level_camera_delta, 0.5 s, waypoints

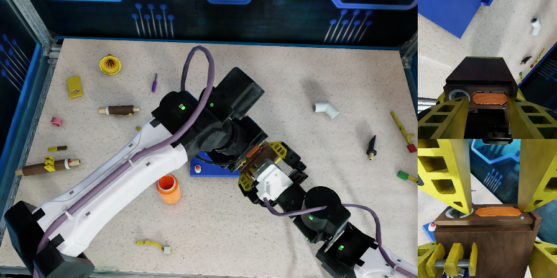R 110 639 250, -53 21 82, 67 -49 55, 76. L 84 594 256, 48 86 15, 66 -48 58, 39. Camera 826, 1 90 43, 100 -1 0

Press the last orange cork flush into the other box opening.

R499498496480498494459 L459491550512501504518
